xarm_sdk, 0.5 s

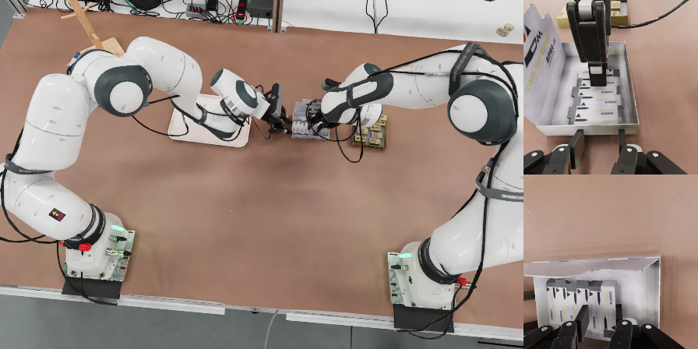R 478 -170 22, 2 30 -95, -2 -95 -30, 34. L 474 -71 19, -2 -71 -71, -100 3 0, 40. Camera -210 -8 1085, 41 2 -91, 9 -100 2
right.set_servo_cartesian([478.1, -170.3, 22.2, -162.3, -0.9, -1.3])
right.set_gripper_position(329)
left.set_servo_cartesian([474.2, -70.5, 19.2, 179.7, -45.1, -91.5])
left.set_gripper_position(389)

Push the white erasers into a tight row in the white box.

right.set_servo_cartesian([476.5, -179.5, 51.3, -162.8, -1.1, -1.2])
right.set_gripper_position(334)
left.set_servo_cartesian([476.2, -29.7, 73.3, 179.5, -45.3, -91.0])
left.set_gripper_position(386)
